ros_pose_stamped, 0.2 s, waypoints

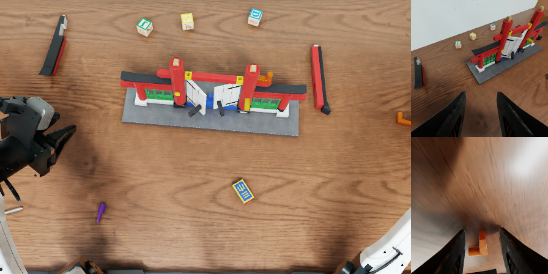R 378 -502 15, 4 24 -97, -96 28 3, 42. L 288 293 220, 70 -51 -50, -59 -81 0, 41. Camera 31 37 885, 33 -1 -94, 1 -100 1
right_pose: {position: {x: 0.3783, y: -0.5022, z: 0.0148}, orientation: {x: -0.592, y: 0.797, z: 0.085, w: 0.086}}
right_gripper: {position: 0.0419}
left_pose: {position: {x: 0.2883, y: 0.2935, z: 0.2196}, orientation: {x: 0.824, y: -0.267, z: 0.476, w: 0.155}}
left_gripper: {position: 0.0410}

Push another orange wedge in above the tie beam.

right_pose: {position: {x: 0.3838, y: -0.4882, z: 0.0171}, orientation: {x: -0.599, y: 0.791, z: 0.083, w: 0.097}}
right_gripper: {position: 0.0431}
left_pose: {position: {x: 0.2883, y: 0.2933, z: 0.2198}, orientation: {x: 0.824, y: -0.267, z: 0.476, w: 0.155}}
left_gripper: {position: 0.0407}
